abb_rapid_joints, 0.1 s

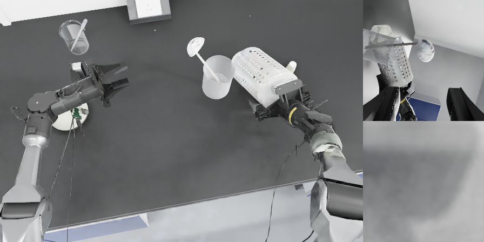R joints -23 118 -70 -95 -27 72, 503 -400 76, 77 18 -61, 23 -97 0, 99. L joints -9 151 -138 -92 63 -6, 575 9 209, 31 -95 -4, 23 3 97, 42. Camera 98 -55 990, 38 -7 -92, -19 -98 0
T_ROB_R: MoveAbsJ [-23.3,118.0,-70.4,-94.5,-27.5,72.5], vmax, fine, tool0;
T_ROB_R: g_MoveTo 98.6;
T_ROB_L: MoveAbsJ [-9.5,150.9,-137.5,-91.7,63.1,-6.4], vmax, fine, tool0;
T_ROB_L: g_MoveTo 41.6;

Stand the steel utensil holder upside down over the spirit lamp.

T_ROB_R: MoveAbsJ [-23.6,116.9,-70.2,-95.1,-28.0,73.0], vmax, fine, tool0;
T_ROB_L: g_MoveTo 41.9;
